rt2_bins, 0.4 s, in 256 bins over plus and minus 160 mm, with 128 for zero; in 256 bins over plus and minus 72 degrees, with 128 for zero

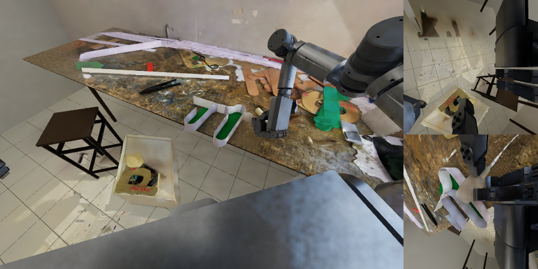R 396 -378 90, 69 40 -60, 61 -76 21, 9, tips -111 -57 137, -113 -80 132, -70 -76 125, -51 -80 42, -35 -101 41. L 404 671 101, -5 10 -99, 29 95 8, 83, tips -107 40 151, -144 128 148, -122 149 150, -47 84 40, -29 104 41. Base. Head -14 52. Camera 34 -16 568, 59 -15 -79, -25 -97 0

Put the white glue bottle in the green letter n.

0 170 157 141 143 138 70 244 128 127 127 128 128 128 128 128 128 128 128 128 128 128 128 128 128 128 128 128 128 131 128 128 128 128 128 128 128 128 128 128 128 128 128 128 128 128 128 128 128 128
